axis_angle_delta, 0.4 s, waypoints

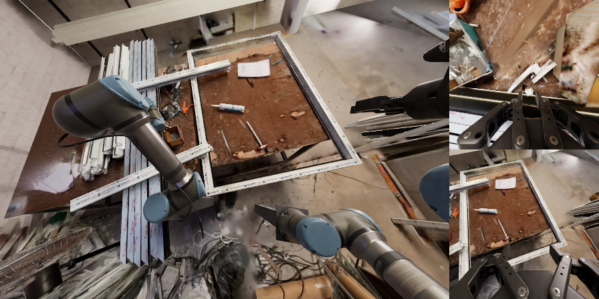R 379 -368 568, 48 0 -87, 2 -100 1, 87. L 533 640 49, 1 22 -98, -89 -44 -11, 34. Camera 84 -5 904, 35 12 -93, 14 -99 -8

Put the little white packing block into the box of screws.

left position: -0.2 0.6 -3.0; rotation: -0.75 -0.25 0.61 0.1
